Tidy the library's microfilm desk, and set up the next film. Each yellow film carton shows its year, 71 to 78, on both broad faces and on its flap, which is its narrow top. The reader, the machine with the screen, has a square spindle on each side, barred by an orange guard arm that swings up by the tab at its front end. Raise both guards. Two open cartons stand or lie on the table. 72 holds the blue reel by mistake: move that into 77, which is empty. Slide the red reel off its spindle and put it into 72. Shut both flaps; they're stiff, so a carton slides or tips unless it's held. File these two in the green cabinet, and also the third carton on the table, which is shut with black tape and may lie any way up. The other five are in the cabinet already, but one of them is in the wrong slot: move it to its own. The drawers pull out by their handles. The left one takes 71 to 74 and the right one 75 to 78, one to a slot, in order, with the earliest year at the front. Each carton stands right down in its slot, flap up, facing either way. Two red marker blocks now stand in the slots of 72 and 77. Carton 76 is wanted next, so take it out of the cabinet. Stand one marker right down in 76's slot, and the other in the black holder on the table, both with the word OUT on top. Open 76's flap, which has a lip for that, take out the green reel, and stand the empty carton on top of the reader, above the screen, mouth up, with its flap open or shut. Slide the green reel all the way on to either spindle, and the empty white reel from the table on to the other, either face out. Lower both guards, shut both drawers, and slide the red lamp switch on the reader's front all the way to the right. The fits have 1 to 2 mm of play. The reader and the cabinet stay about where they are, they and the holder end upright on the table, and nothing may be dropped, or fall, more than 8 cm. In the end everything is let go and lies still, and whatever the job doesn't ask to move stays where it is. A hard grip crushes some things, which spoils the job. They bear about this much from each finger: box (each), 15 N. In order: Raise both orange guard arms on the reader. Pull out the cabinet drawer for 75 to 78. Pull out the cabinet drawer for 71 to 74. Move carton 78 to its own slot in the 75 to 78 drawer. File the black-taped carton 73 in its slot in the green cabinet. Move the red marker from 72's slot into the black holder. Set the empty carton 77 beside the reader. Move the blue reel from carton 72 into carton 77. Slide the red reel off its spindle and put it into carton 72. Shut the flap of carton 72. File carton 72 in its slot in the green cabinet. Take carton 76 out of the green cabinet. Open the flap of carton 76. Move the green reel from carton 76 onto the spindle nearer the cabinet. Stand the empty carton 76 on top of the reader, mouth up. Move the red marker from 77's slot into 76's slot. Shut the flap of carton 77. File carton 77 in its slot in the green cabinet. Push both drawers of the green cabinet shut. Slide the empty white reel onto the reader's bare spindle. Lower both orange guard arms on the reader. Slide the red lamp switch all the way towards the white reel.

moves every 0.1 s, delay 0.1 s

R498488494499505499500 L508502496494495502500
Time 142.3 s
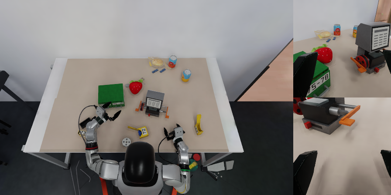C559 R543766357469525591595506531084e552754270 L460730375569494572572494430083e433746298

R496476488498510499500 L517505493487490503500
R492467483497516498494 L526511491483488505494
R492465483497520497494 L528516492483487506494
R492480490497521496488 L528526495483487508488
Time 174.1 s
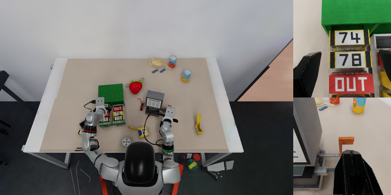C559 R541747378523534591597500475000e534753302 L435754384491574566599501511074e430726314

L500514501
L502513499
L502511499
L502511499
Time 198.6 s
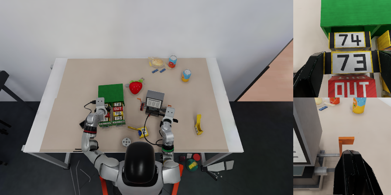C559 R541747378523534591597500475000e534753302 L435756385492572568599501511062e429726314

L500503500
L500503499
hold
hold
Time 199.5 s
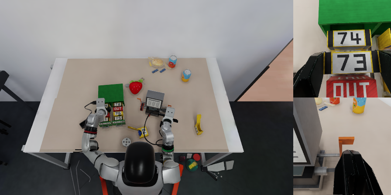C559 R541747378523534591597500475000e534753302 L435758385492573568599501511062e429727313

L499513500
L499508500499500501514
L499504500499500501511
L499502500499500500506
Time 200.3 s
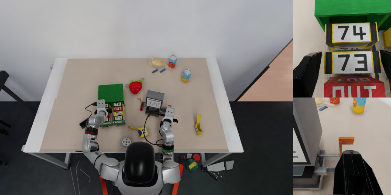C559 R541747378523534591597500475000e534753302 L435762385491573568599502511073e430729313

L501484500
L501482494502500500500
L501483487505500500500
L503487486506501500500
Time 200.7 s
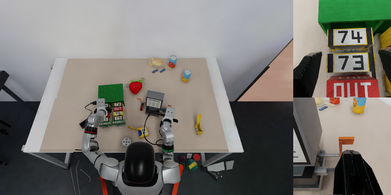C559 R541747378523534591597500475000e534753302 L435757384491572569599503511073e429728313

L504490488506501500500
L502492492505500500500
L501494492505499500500
L501495492504499499500
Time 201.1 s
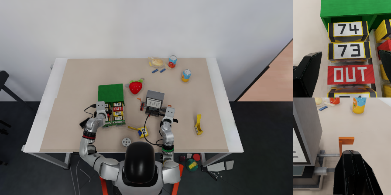C559 R541747378523534591597500475000e534753302 L436755380491568573599503510073e426730308

L500496492504500499500
L500495493504500500500
L499496496
L500497498
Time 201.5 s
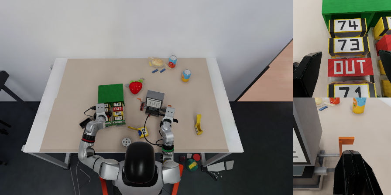C559 R541747378523534591597500475000e534753302 L436754377491565576599502510073e425732305

L498499499
L498500499
L498500498
L498500498
hold
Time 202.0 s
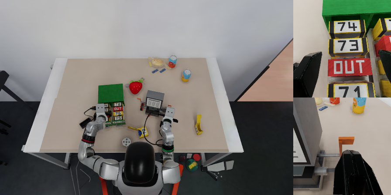C559 R541747378523534591597500475000e534753302 L436754377491564576599502510073e425732304

hold
hold
hold
L500506500
L500510500
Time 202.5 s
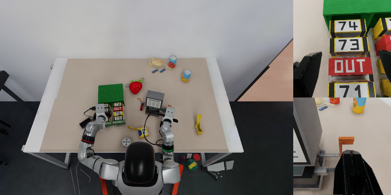C559 R541747378523534591597500475000e534753302 L436754377491564576599502511073e425732304

L500511500
L501508500
L502508500
L502509500
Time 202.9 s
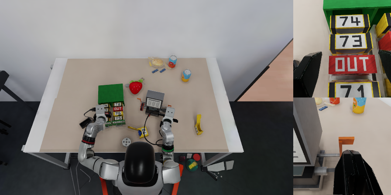C559 R541747378523534591597500475000e534753302 L436756377490564576599501511073e425733303

L502510500
L501510500
L502508501
L501506500
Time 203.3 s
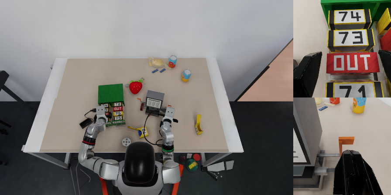C559 R541747378523534591597500475000e534753302 L436759376491564576599501511073e425734302

L501503500
L501502500499500499495
L501502500499500500495
L501502500499500500494
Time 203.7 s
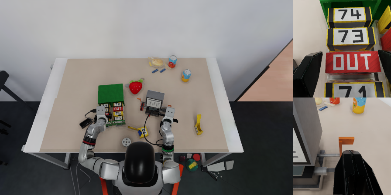C559 R541747378523534591597500475000e534753302 L436760376491564576599501511070e425735302

L502501501500501500494
L502500501500501500494
L501500501500500500494
L500500500500500500494
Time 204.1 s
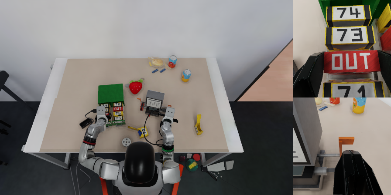C559 R541747378523534591597500475000e534753302 L436760376491565576599501511063e425735302

L500500500500500500495
L500500500500500500495
L499500500500500500495
L499500500500500500507
hold
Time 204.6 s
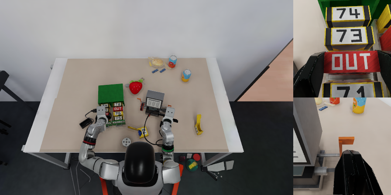C559 R541747378523534591597500475000e534753302 L436760376491565576599501511062e425735302

hold
hold
L499492500
L499484500
L500477500
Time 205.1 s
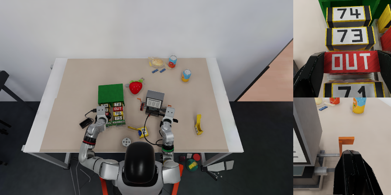C559 R541747378523534591597500475000e534753302 L436760376491565575599502510062e425734302

L500474500
L501470500
L501466500
L494468499500497499500
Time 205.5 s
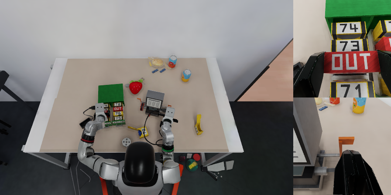C559 R541747378523534591597500475000e534753302 L436750377490564576599502511062e425730305

L485472497500493498500
L473481492501489498500e498498499
L466488489503487498500e498504493
L466493488503487498500
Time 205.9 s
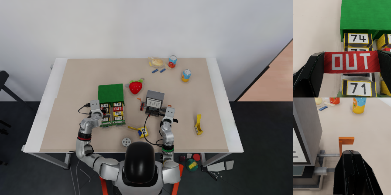C559 R541747378523534591597500475000e534753302 L430742376484564575598501520062e424727306

L465499485503486499500
L465503482503486499500
L466505480503486499500
L472506482503487499500e502515487
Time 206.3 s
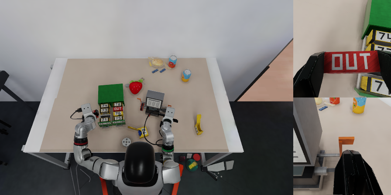C559 R541747378523534591597500475000e534753302 L417744370473564572593499536062e422730301

L479509484502488500500e505518492
L484511485501489500500
L485509486500491502500
L491505491500493501500
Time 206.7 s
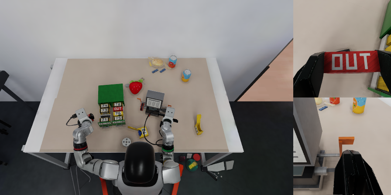C559 R541747378523534591597500475000e534753302 L410748365464564568587498548062e423735297

L496506494500493501500
L500508496499494500500
L501508496498494500500
L501508495498494501500e510511506
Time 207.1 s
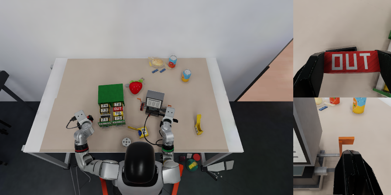C559 R541747378523534591597500475000e534753302 L408750363458564564583498556062e425738296

L502508496498495501500e511512506
L501506497498495501500
L498504496498495502500
L501503498
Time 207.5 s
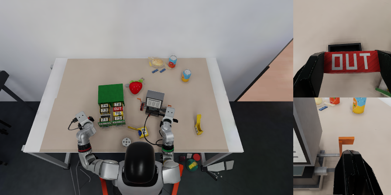C559 R541747378523534591597500475000e534753302 L408753361453565560579500562062e428741297

L502501500
L502500500
L503501501
L503501501
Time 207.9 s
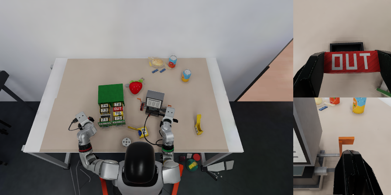C559 R541747378523534591597500475000e534753302 L408754361452566558577501563062e428742297

L503500501
hold
hold
hold
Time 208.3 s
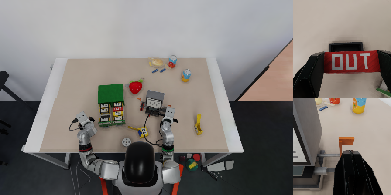C559 R541747378523534591597500475000e534753302 L408754361452565558578501563062e428742298

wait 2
L495501505
L490502510
L489502508
L488502506499498501500
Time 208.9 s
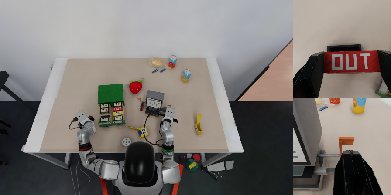C559 R541747378523534591597500475000e534753302 L407754363453566559578500562062e428741299

L490501507
L489500507
L491501505
L492503504500498500500
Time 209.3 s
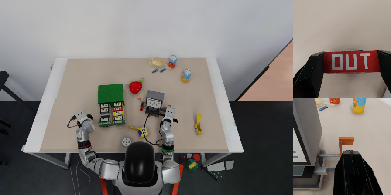C559 R541747378523534591597500475000e534753302 L404755365452566558578501563062e427739300

L492503504
L492503504
L493504504
L494501503
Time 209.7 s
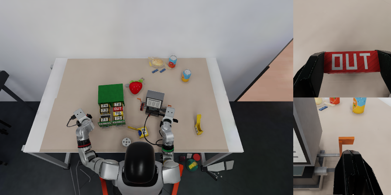C559 R541747378523534591597500475000e534753302 L403757367452567557577500564062e427738301

L495499502
L496497501
L497497500
L497497500
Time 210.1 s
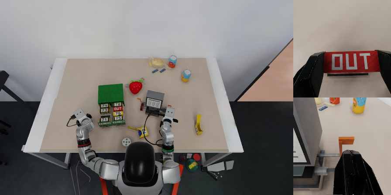C559 R541747378523534591597500475000e534753302 L402758368452567557577501564062e427738301

L497497500
L498498500
hold
hold
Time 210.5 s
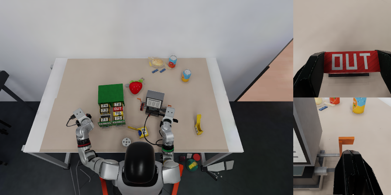C559 R541747378523534591597500475000e534753302 L402757368451566557577501564062e427738301

hold
L499501500
L499503501
L499505500
L499506499
L500507499
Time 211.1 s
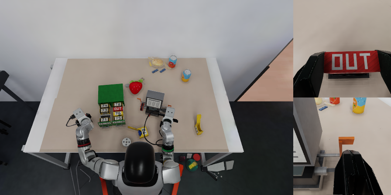C559 R541747378523534591597500475000e534753302 L401757368451565558577500564062e427738301

L501508499
L501508498
L502509498
L502507498
